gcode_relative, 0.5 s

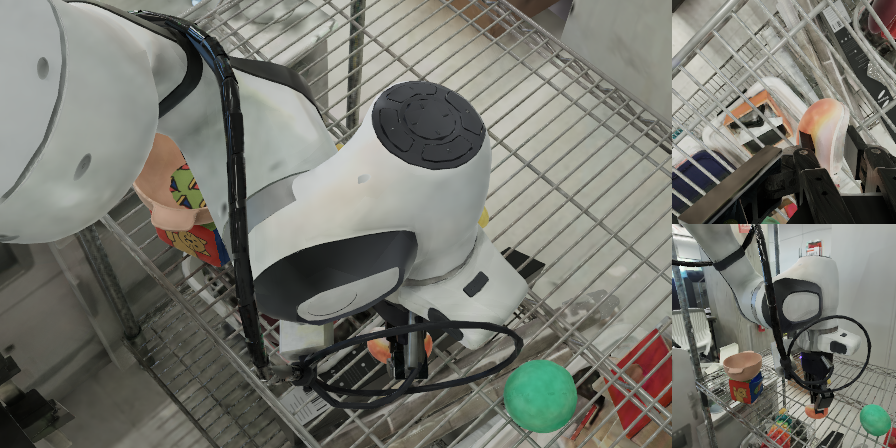R 644 -62 44, 2 0 -100, 63 77 2, 28. Camera 374 -280 842, 33 38 -86, 75 -66 0

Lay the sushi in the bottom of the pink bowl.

G91 G1 X-13.4 Y80.1 Z75.4 A0.0 B-0.2 C-0.2 S0.0
